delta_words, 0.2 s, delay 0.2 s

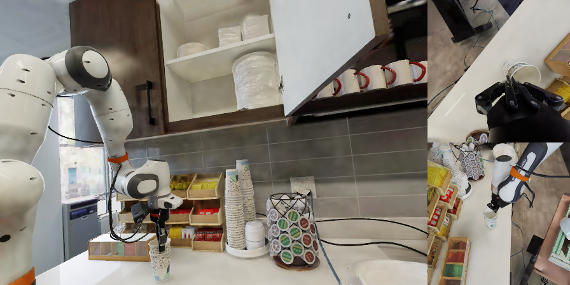R -236 324 847, -6 99 13, -40 -14 91, 6. Camera 461, 1 -8 100, 100 10 0

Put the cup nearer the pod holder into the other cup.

R left 2 down 5 away 2 tipaway 1 open 1
